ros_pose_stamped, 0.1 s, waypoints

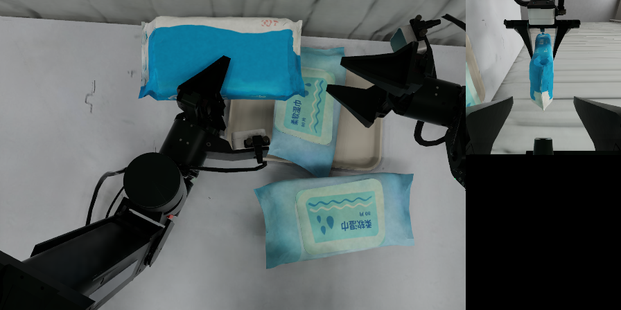R 508 -79 176, 18 98 0, 1 0 100, 83. L 502 78 173, 95 -32 -1, 1 -1 100, 47. Camera 268 41 712, 22 2 -97, 10 -100 0
right_pose: {position: {x: 0.5077, y: -0.0791, z: 0.1755}, orientation: {x: 0.068, y: 0.706, z: 0.703, w: 0.059}}
right_gripper: {position: 0.0829}
left_pose: {position: {x: 0.5016, y: 0.0778, z: 0.1728}, orientation: {x: 0.579, y: 0.412, z: 0.412, w: 0.570}}
left_gripper: {position: 0.0471}

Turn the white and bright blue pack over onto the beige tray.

right_pose: {position: {x: 0.5081, y: -0.0795, z: 0.1759}, orientation: {x: 0.070, y: 0.704, z: 0.705, w: 0.057}}
right_gripper: {position: 0.0836}
left_pose: {position: {x: 0.5016, y: 0.0776, z: 0.1719}, orientation: {x: 0.581, y: 0.412, z: 0.412, w: 0.568}}
left_gripper: {position: 0.0037}
